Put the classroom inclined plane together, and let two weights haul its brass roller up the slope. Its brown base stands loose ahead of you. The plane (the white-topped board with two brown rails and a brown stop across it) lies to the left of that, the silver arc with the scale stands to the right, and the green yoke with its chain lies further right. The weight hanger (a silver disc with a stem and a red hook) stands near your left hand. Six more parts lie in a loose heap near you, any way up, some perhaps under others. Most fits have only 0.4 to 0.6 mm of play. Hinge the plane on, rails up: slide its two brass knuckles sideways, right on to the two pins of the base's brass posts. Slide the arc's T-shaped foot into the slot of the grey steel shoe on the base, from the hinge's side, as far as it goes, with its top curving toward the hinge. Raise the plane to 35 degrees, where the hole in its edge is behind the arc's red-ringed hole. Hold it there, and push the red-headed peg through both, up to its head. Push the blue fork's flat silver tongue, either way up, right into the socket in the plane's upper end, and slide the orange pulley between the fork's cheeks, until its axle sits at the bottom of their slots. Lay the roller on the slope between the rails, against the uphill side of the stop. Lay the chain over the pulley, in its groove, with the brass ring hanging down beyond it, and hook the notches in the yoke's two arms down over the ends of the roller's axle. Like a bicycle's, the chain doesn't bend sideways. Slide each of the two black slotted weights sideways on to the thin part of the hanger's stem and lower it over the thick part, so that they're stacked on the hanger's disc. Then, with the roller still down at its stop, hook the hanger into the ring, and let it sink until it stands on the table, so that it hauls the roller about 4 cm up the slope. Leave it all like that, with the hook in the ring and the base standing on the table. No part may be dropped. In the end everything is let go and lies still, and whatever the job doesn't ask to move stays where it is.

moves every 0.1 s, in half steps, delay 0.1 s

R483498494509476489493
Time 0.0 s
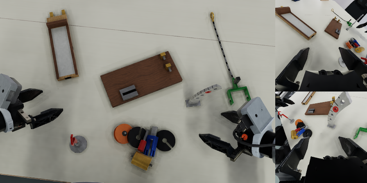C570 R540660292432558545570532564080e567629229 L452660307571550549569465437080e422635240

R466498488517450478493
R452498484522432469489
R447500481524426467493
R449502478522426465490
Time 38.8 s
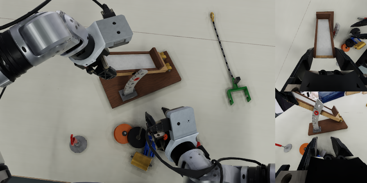C570 R513658295463546581593519531033e568615252 L486642320533594513539500408052e441594287

R598510413501514492500
R583508423501512492500
R570508435501510494500
R554510451499508494500
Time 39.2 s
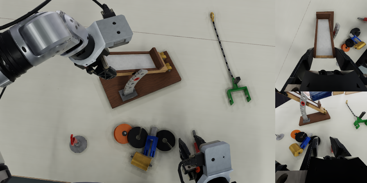C570 R527659284471547584596515525030e573610240 L486642320533594513539500408052e441594287

R546510462498508496500
R529510472496506497500
R523510477496504497500
R516510482496504497500
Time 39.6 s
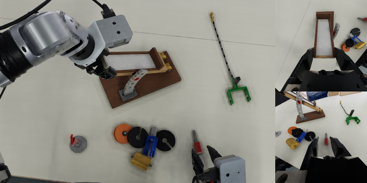C570 R533659279474546585597513522030e573607236 L486642320533594513539500408052e441594287

R514510486496504497500
R510510487494504497500
R510510487494502497500
R510510487494502497500
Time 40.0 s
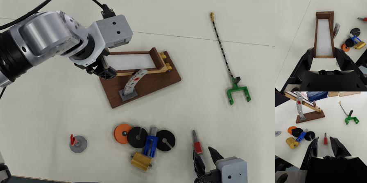C570 R533659279474545585597513523030e573607236 L486642320533594513539500408052e441594287

R510510487494504497500
R509508491496502499500
R505506495
R504504498
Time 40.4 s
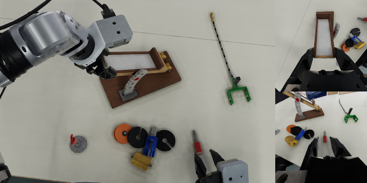C570 R534660277475547585597512521030e573607236 L486642320533594513539500408052e441594287

hold
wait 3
R500508500493506493500
R498518502490512485500
R493530511491510489500
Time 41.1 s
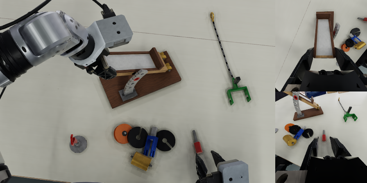C570 R535662277478550584598510519030e573608236 L486642320533594513539500408052e441594287

R491538521498504496500
R497538527
R501538526
R501522520
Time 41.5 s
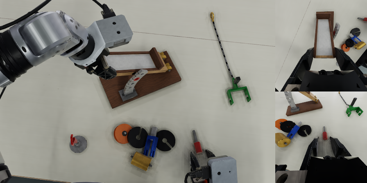C570 R534668279482553583598508516030e573613238 L486642320533594513539500408052e441594287

R500510514
R499498510
R499496504
R499496504502500498477
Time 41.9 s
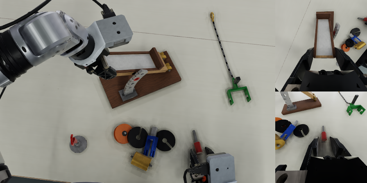C570 R534670281483553583599508515030e572616240 L486642320533594513539500408052e441594287

R499496504502500500477
R497496504502498500487
R496496502502498500493
R497496504502498500493
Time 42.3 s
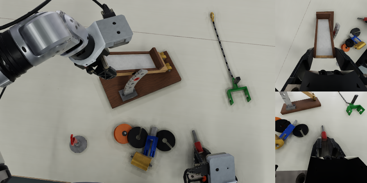C570 R534671281484553583599507515014e572615240 L486642320533594513539500408052e441594287

R497496504502500500493
R496462502
R498428502
R496440501
